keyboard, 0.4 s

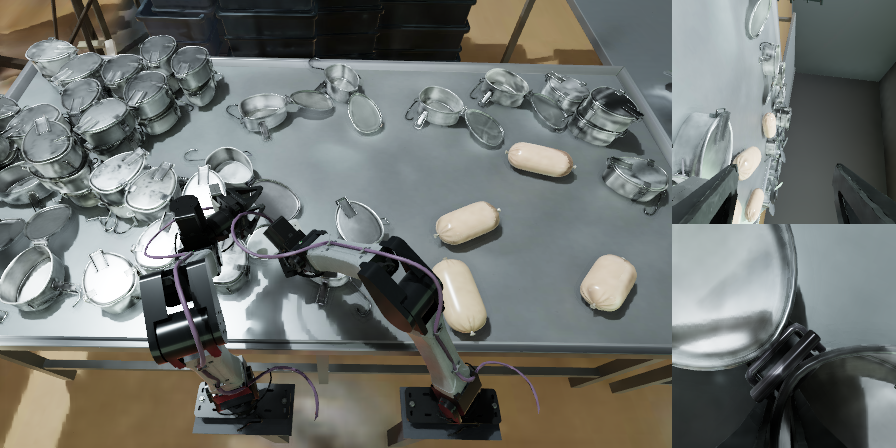R -84 922 475, -13 89 43, 91 -7 41, 8. L -170 746 542, 65 15 74, 3 -99 17, 53. Camera 969, 1 84 54, 100 -2 0

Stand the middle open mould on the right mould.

R> d20 r27 i3 e9 j1 x8
